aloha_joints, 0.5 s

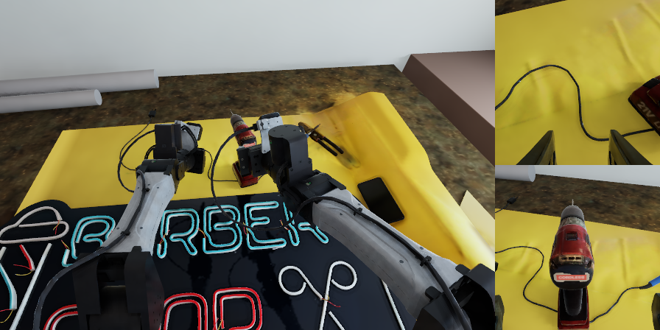R joints 22 113 95 -3 8 2, 564 -28 256, 91 21 -36, 23 -97 2, 97. L joints -5 137 122 -24 10 8, 648 149 152, 76 -24 -61, -30 -96 0, 36. Camera 115 49 706, 65 -7 -76, -10 -99 0
[-0.081, 2.386, 2.138, -0.419, 0.179, 0.132, 0.37, 0.385, 1.976, 1.663, -0.060, 0.147, 0.036, 0.99]

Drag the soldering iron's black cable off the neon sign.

[-0.074, 2.335, 2.174, -0.561, 0.182, 0.156, 0.37, 0.391, 1.936, 1.651, -0.057, 0.155, 0.044, 1.00]
